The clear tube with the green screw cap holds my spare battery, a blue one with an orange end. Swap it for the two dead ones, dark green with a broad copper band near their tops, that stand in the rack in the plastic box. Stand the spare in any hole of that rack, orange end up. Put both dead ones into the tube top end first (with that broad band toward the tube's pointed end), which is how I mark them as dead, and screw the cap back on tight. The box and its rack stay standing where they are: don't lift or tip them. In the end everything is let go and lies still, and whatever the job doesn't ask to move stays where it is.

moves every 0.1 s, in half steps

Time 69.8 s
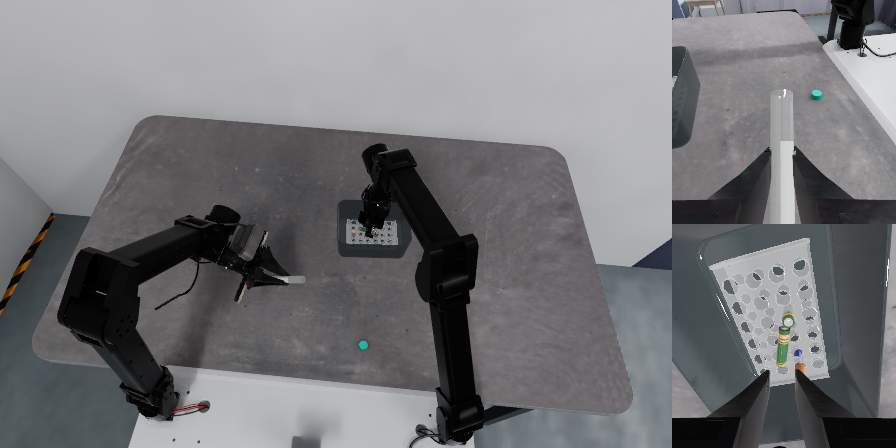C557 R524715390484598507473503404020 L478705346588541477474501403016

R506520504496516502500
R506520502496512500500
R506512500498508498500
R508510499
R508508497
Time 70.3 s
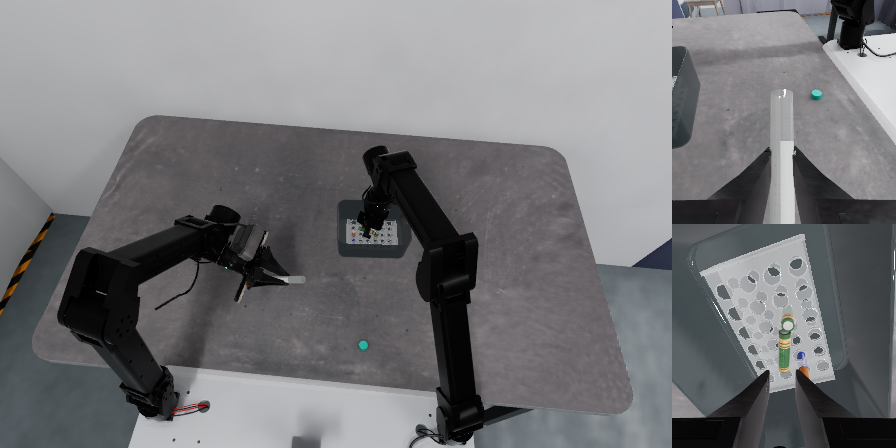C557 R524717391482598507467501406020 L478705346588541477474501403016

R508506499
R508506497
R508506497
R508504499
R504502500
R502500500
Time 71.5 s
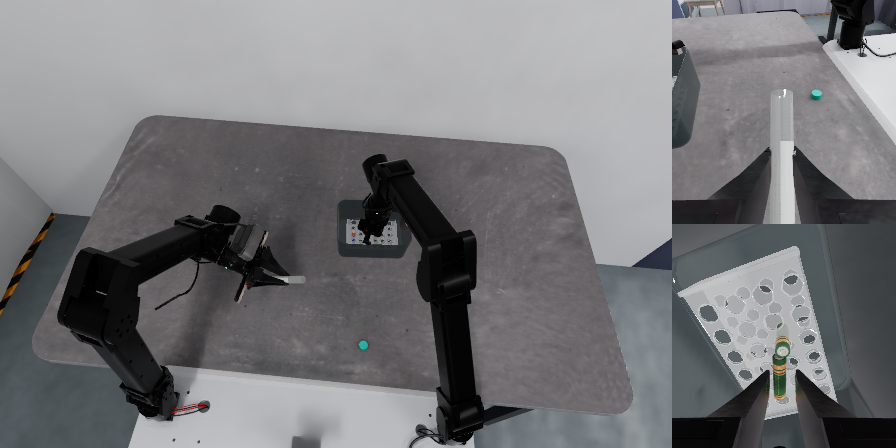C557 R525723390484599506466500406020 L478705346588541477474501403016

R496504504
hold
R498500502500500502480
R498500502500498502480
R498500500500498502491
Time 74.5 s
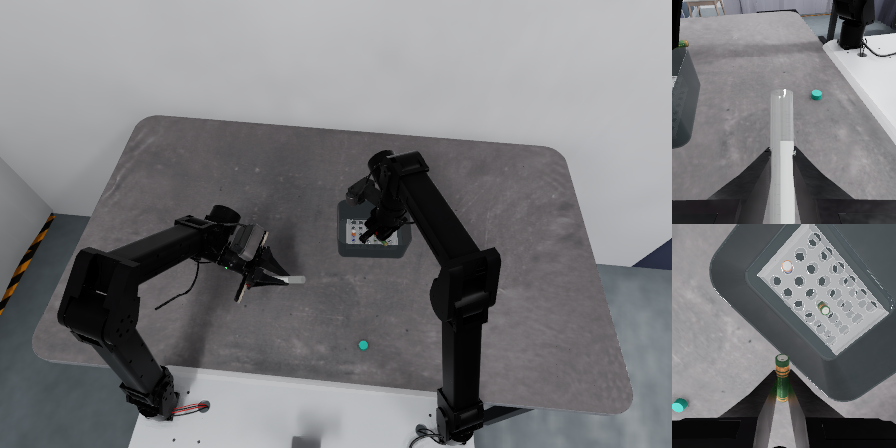C557 R531705372493600499571506570009 L478705346588541477474501403016

R517496438501470492492
R516498441501472492492
R514500441502470494491
R517504437502470494491
R516502441502472494492
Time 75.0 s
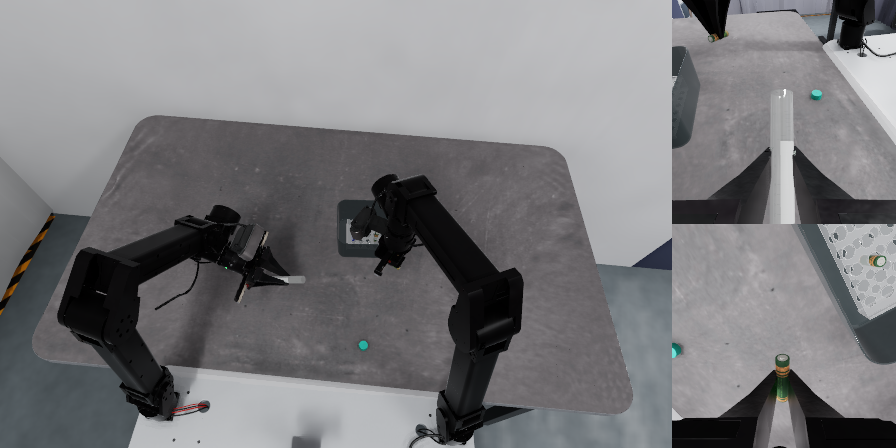C557 R537705356501600496554502584009 L478705346588541477474501403016

R512518447501470492492
R512534449499470492492
R511538455499472492492
R509542461502472494492
R507550463502470494491
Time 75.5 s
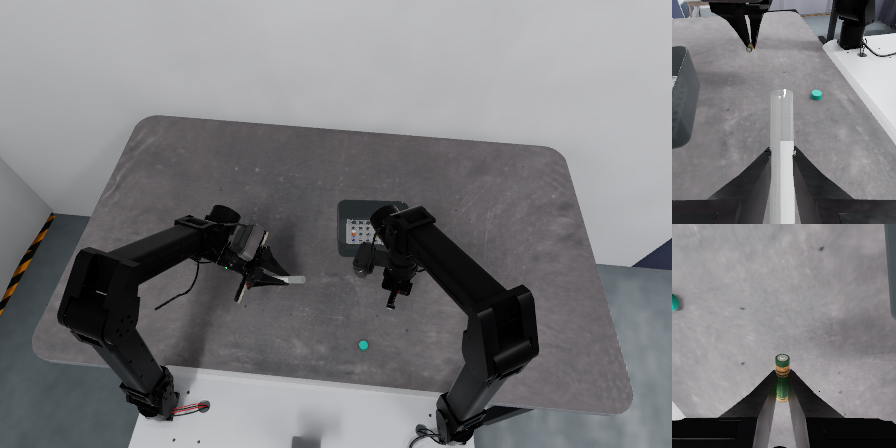C557 R541714343510599496535501594009 L478705346588541477474501403016

R506550467502472494491
R502556478502472494491
R499562488502470494491
R498562494502472494491
R496552500502482498491
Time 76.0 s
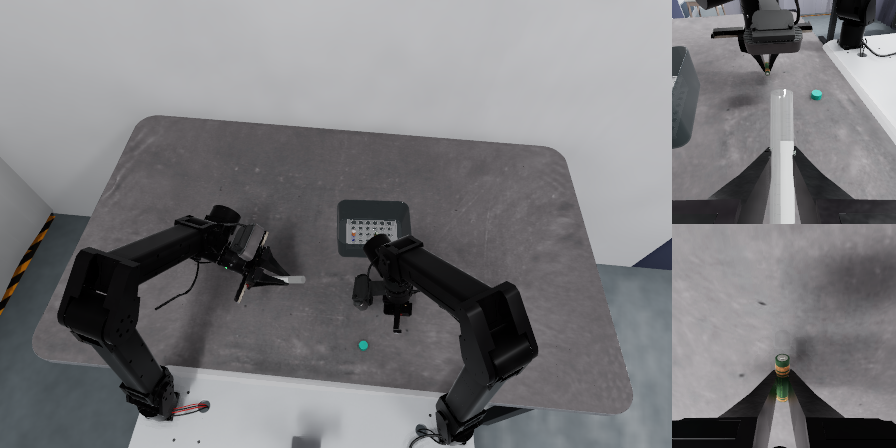C557 R543727338518598497516500599009 L478705346588541477474501403016

R494540502502492502491
R492522503
R494508502502500502514
R494500502500500502513
R494500500500500502511
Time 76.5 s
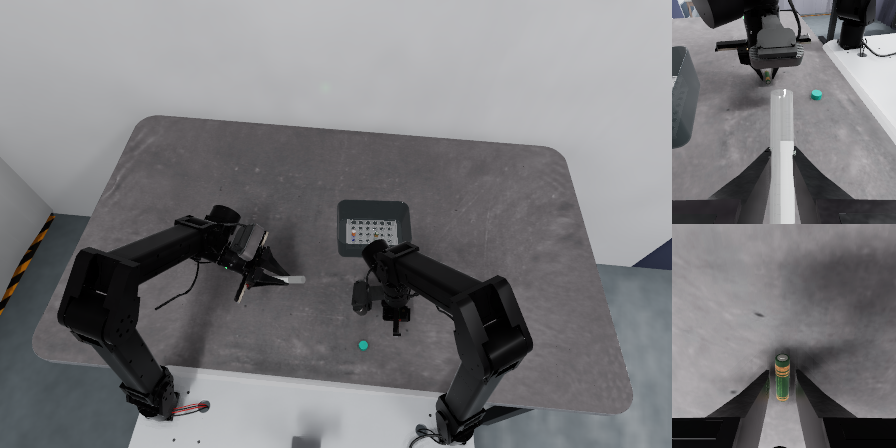C557 R543733338519598498512500599021 L478705346588541477474501403016

R494498498
R494498498
R496500498
R496500498
R498474498
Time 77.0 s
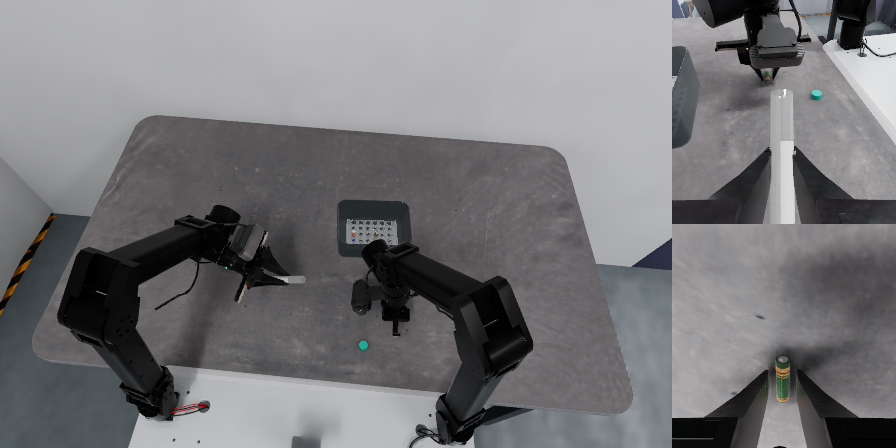C557 R542732338518598498511500599022 L478705346588541477474501403016

R498448500
R500458500492454501500
R502484496482408499500
R504500494485428513500
R504502496492470529500
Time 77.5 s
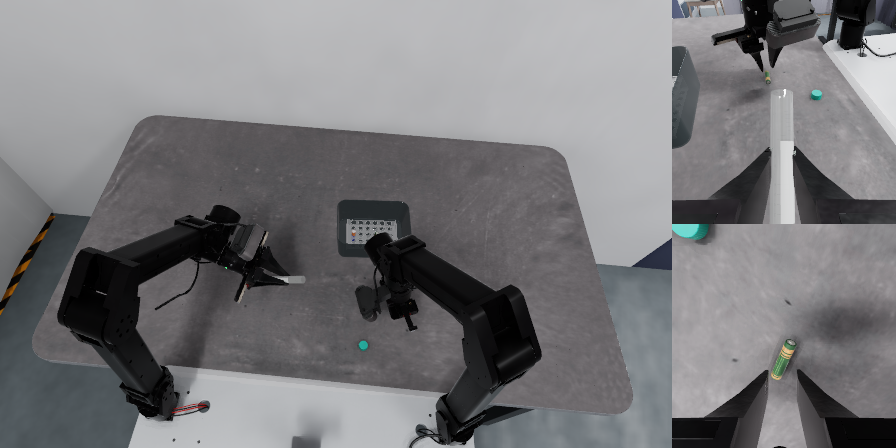C557 R542726338513599498477505597022 L478705346588541477474501403016

R502502498498496524500
R496500500499498512500
R496500500
R500500500
hold
R502502500499504514500
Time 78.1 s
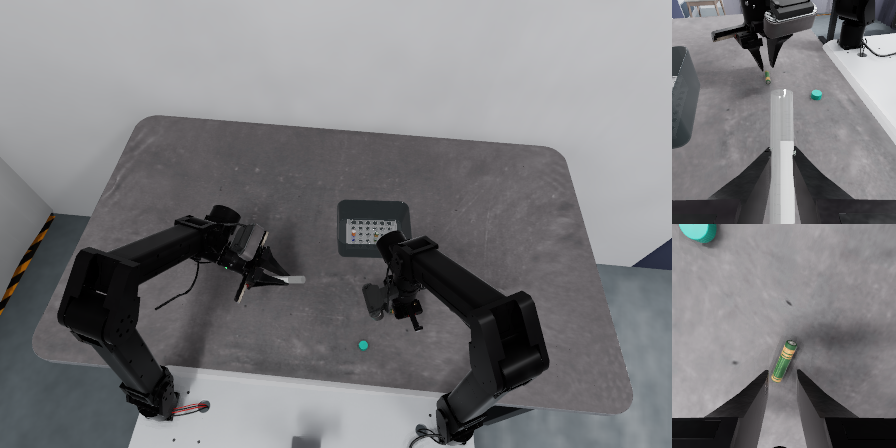C557 R542726338504600497477504597022 L478705346588541477474501403016

R502502500500508528500
R502502498499512538500
R500500500499510540500
R500500500499510540500
R498500500501510540500
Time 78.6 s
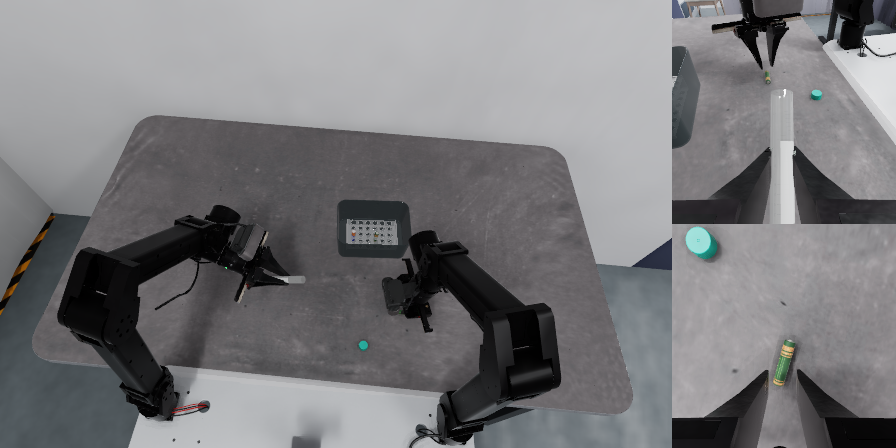C557 R544727338475597497486499599022 L478705346588541477474501403016

R498500498501512540500
R498500500501512540500
R498500500501510540500
R498500500501510542500
R498498498499510542505
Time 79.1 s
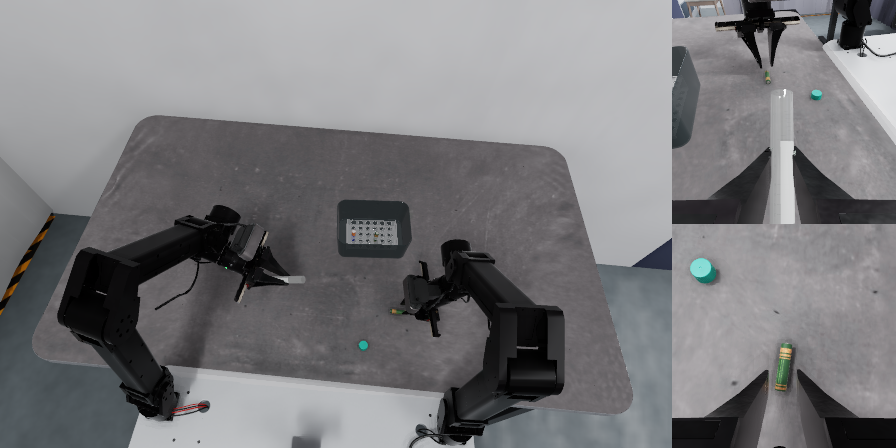C557 R544727338449586501497497600022 L478705346588541477474501403016

R498498498499510540505
R500498498501512540500
R500498498501512540500
R500496498501512542500
R500496498501512542500
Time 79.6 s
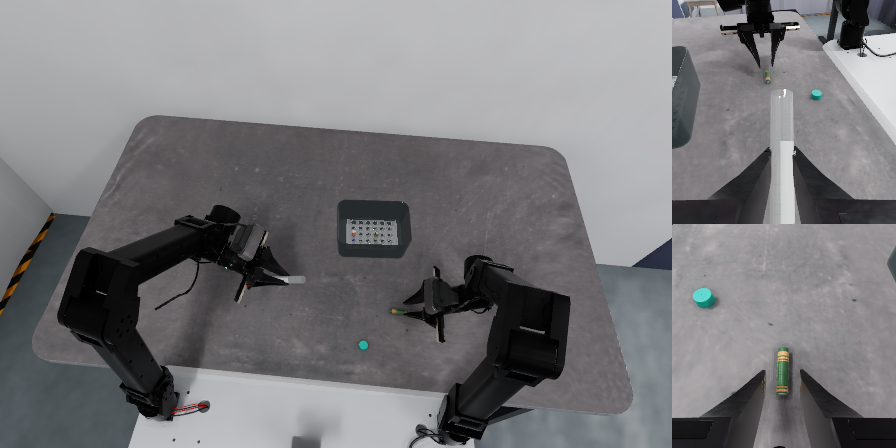C557 R545727338424564508510499600026 L478705346588541477474501403016

R498496498500506526500
R496496496501502512500
R496496496
R498498496
hold
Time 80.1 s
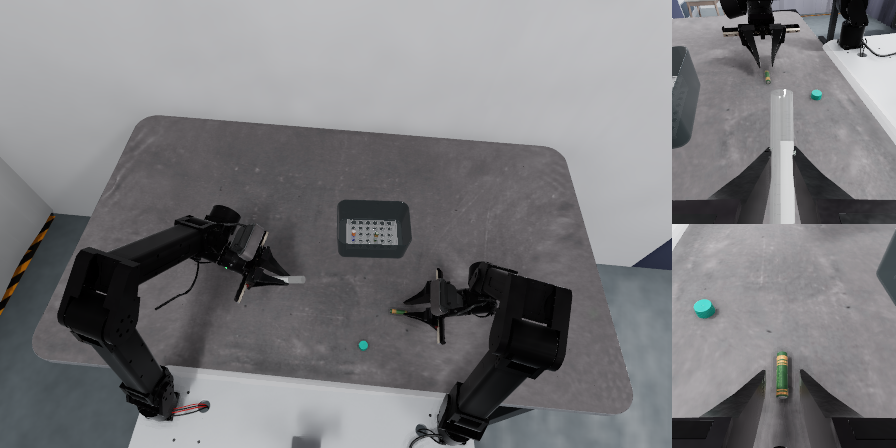C557 R545727338419557510512499599026 L478705346588541477474501403016

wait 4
R500510498
R500520498498498500500
R502528502
R504530504
R504524504
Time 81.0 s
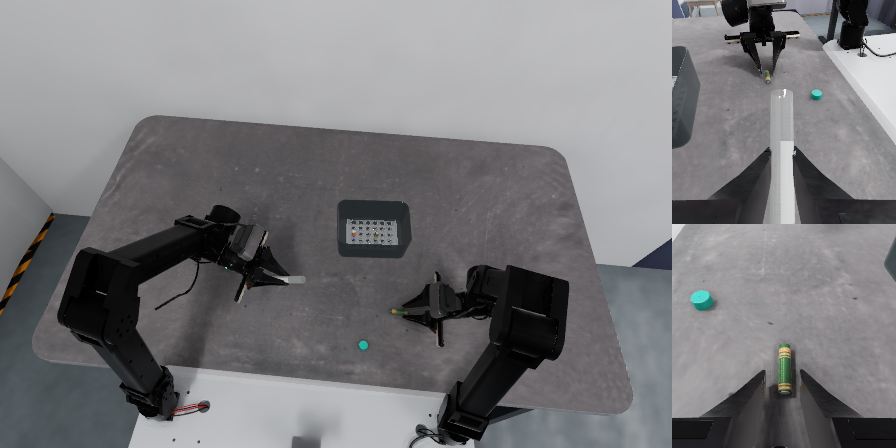C557 R545731338418557509511500599026 L478705346588541477474501403016

R502518502
R500510502
R500506500
R502504500500498498474
R502504500500498498473
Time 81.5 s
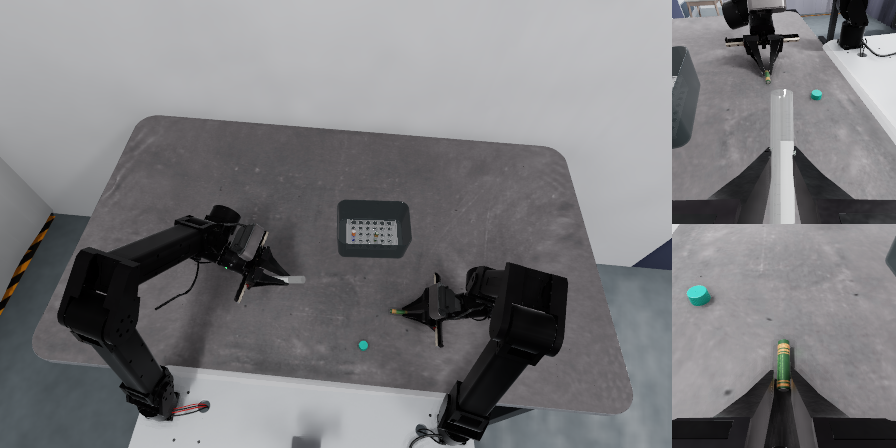C557 R545732338418556509511500599012 L478705346588541477474501403016

R502504500500498498486
R502504500500500496492
R502504500500500496492
R502504500500500498492
R502482498
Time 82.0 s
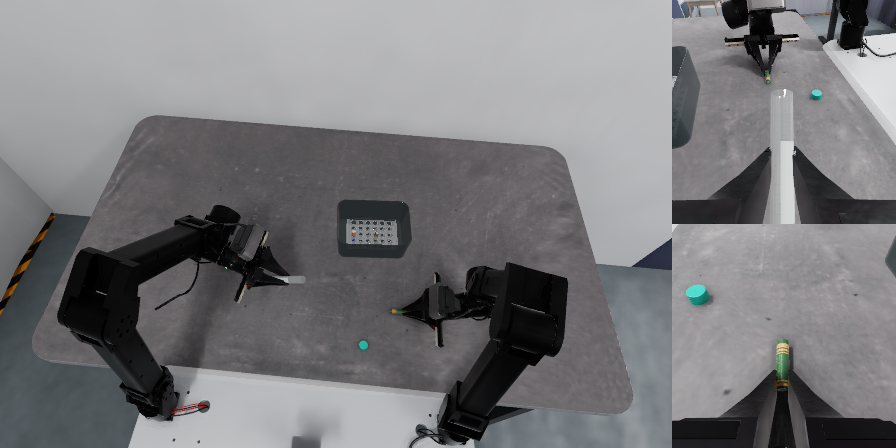C557 R545732338418557509511499599009 L478705346588541477474501403016

R502460498
R460440499498502498492
R420436498498506496492
R396436500496510496492
R398440506496514496492
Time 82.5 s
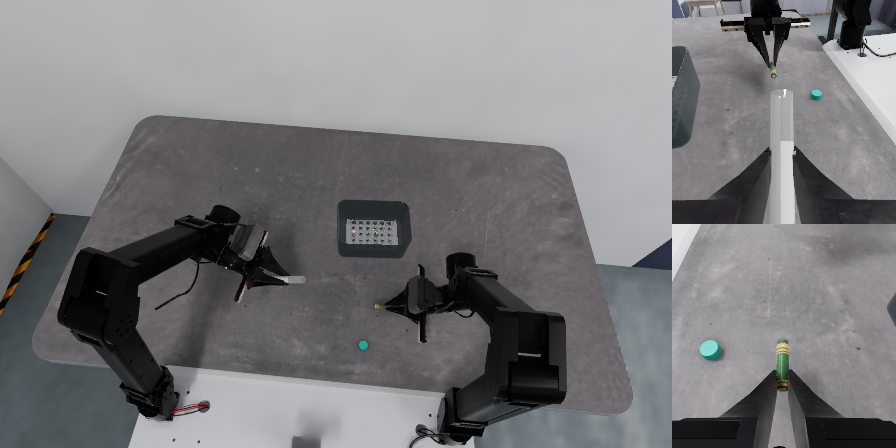C557 R531719337421561510511498599009 L478705346588541477474501403016

R400438508496516496492
R400438506496516496492
R400434510496516496492
R401432512496516496492
R403424521498516498492
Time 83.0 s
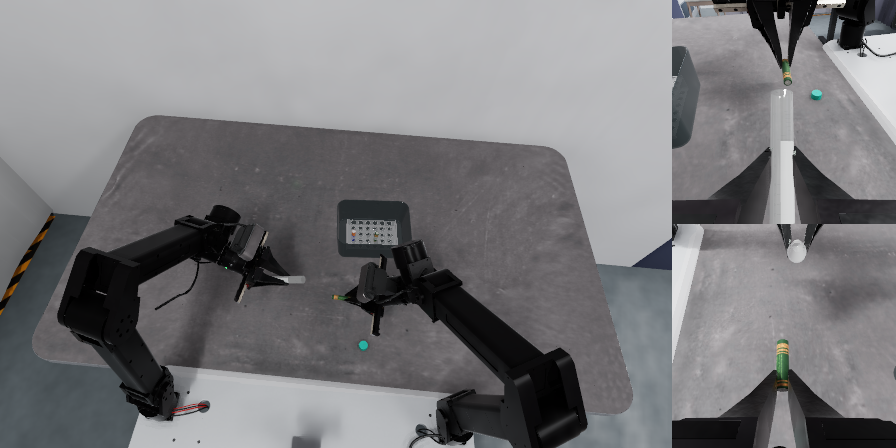C557 R507706337426566514518500598009 L478705346588541477474501403016

R408422527500516498492
R434438525500514498492
R459460515498510498491
R483480509498506498491
R490488505
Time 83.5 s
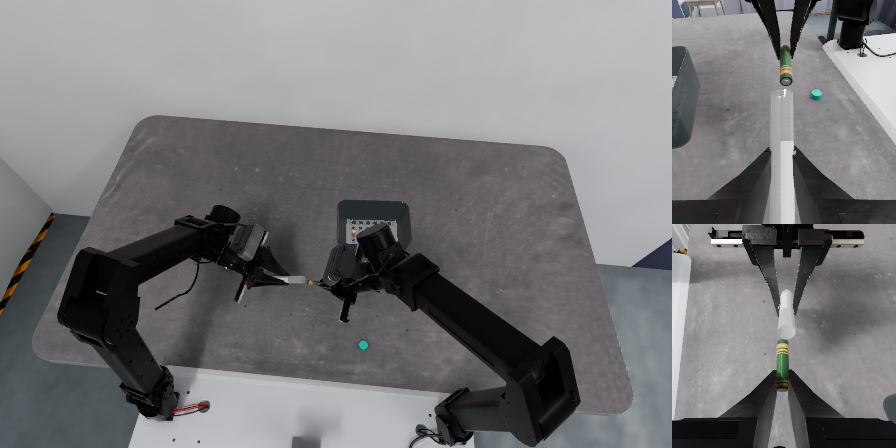C557 R496697340430569518525500597009 L478705346588541477474501403016

R494490504
R494490504
R494488504
R494488504
R494490504
R496492504
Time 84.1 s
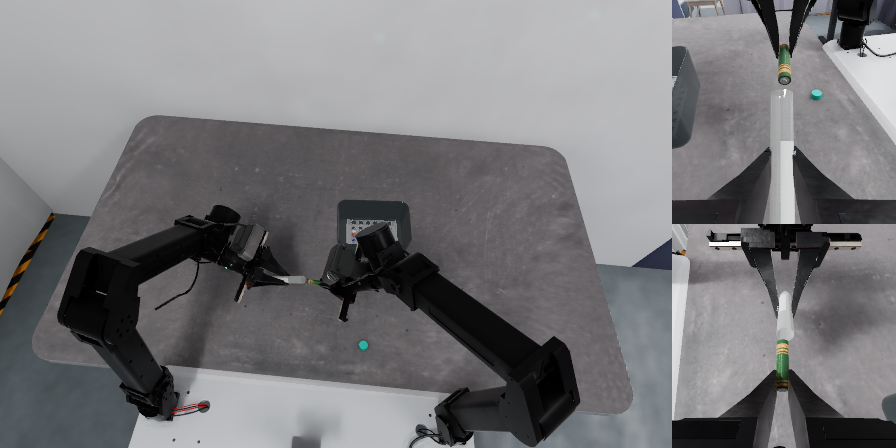C557 R496696341430569519526500597009 L478705346588541477474501403016

R498494502
hold
hold
hold
hold
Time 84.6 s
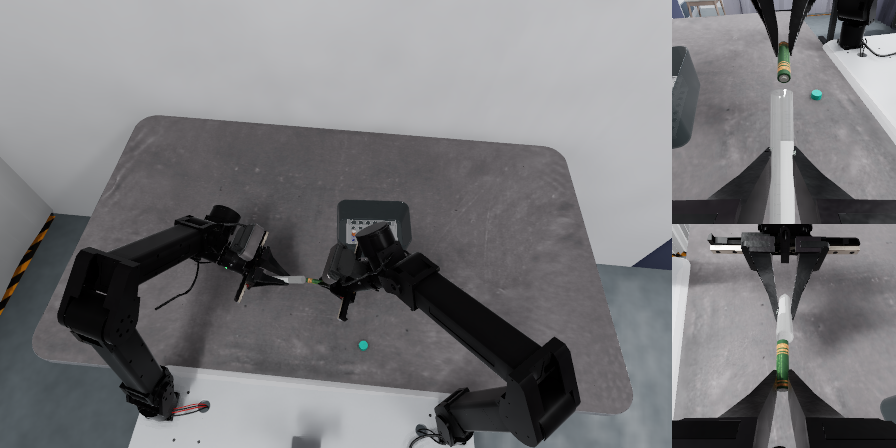C557 R496696341429568519525500597009 L478705346588541477474501403016

R496504502
R492506505
R492506505
R494504500
R496504500
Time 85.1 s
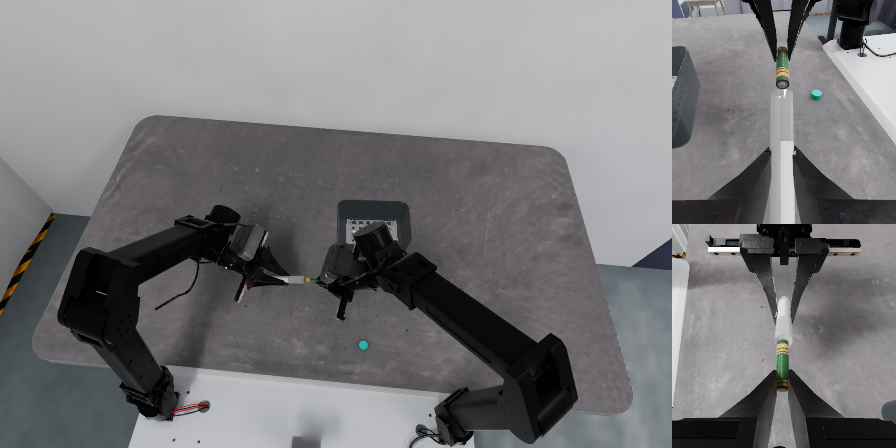C557 R495696341429568519525500597009 L478705346588541477474501403016

R498504500
R498506502
R498508500
R498508500
R500508500
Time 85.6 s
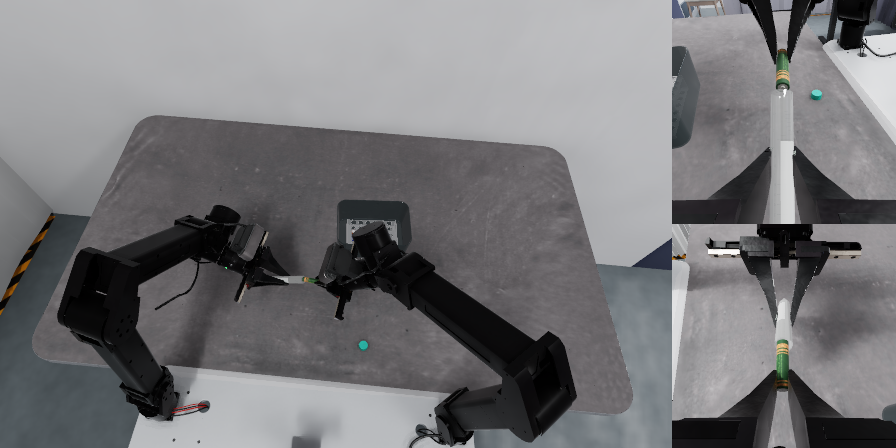C557 R494696342429567519525499597009 L478705346588541477474501403016

R500510500
R500512500
R500512500
R500510500
R498508500
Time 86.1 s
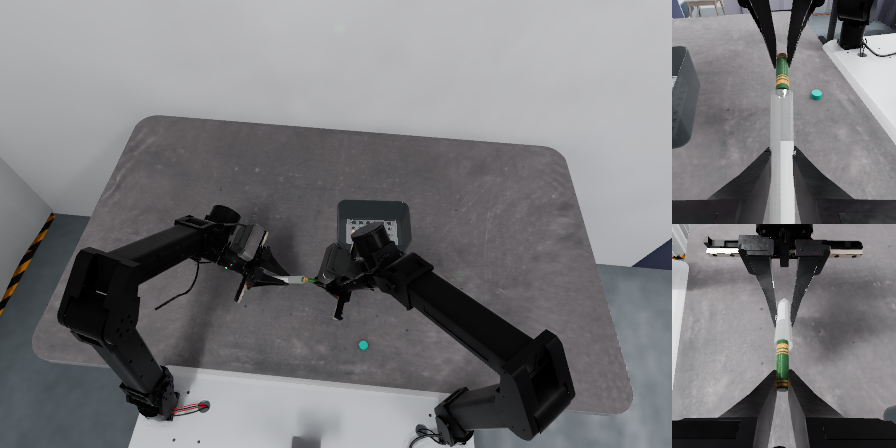C557 R493697342428567519525500597009 L478705346588541477474501403016

R498508500
R496506502500504496491
R496504502
R494504502497502490491
R494502502497500486491
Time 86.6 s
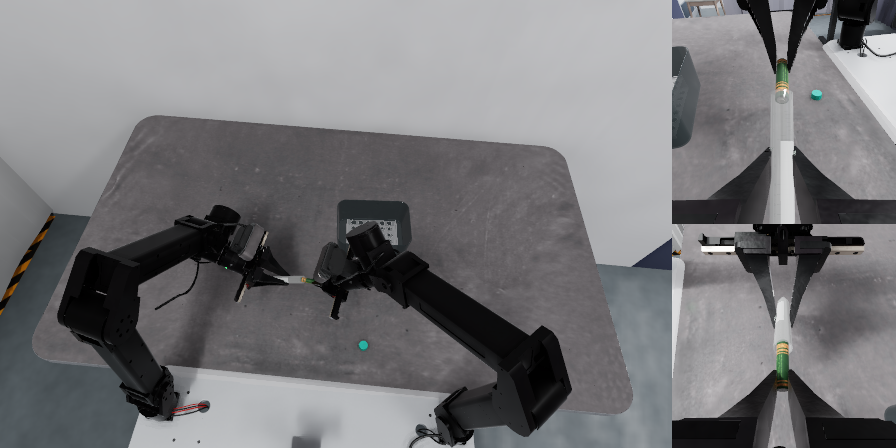C557 R492698342431570519526500597009 L478705346588541477474501403016

R496502500495500484491
R498500500497500484491
R498502500499500488491
hold
hold
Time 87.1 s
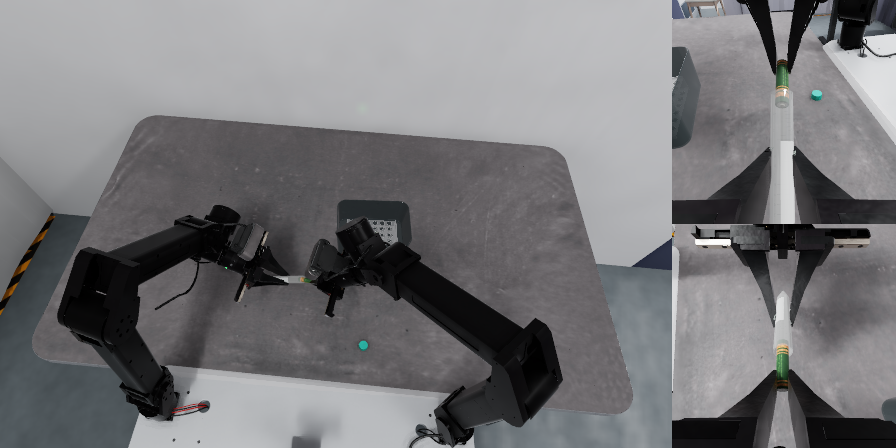C557 R491697342437576517526500596009 L478705346588541477474501403016

hold
hold
R498502500497500490491
R496502500495500482491
R492502501492500479491
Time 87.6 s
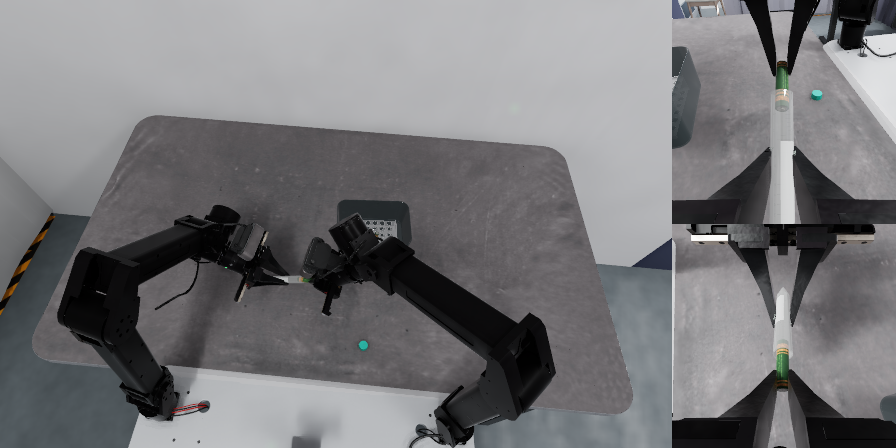C557 R490697343443580516526500597009 L478705346588541477474501403016

R488504501492500479491
R488504501494502480491
R488504501495502482491
R494504500495502490491
R496504500
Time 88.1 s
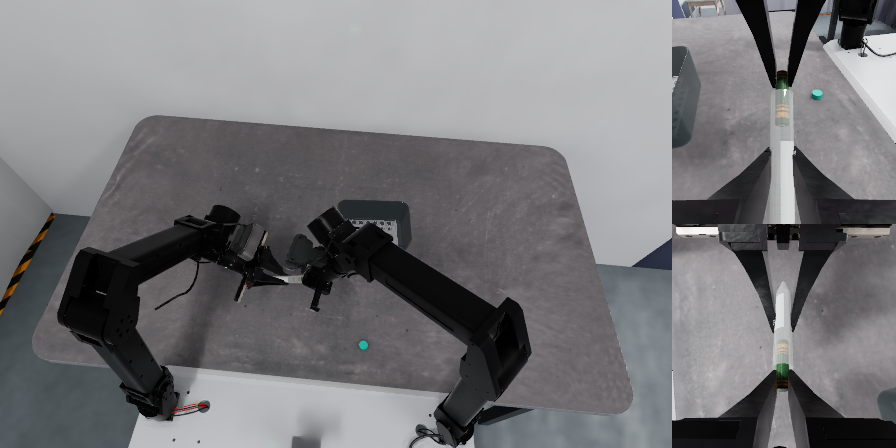C557 R488698343453587513526499597009 L478705346588541477474501403016

R500502498498502500514
R500502498498500500512
R500502498498500500510
hold
hold
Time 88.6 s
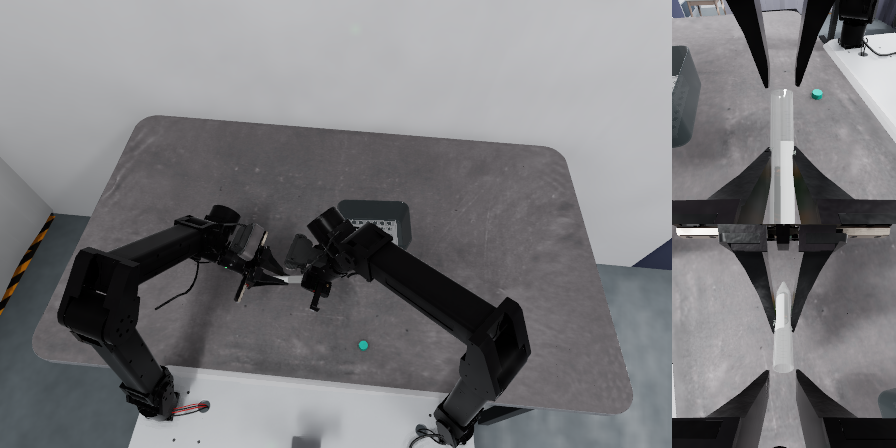C557 R488698343453587513526500597021 L478706346588542477474501403016

hold
R512482497
R522464494
R537478517502498498500
R545504541502494498500
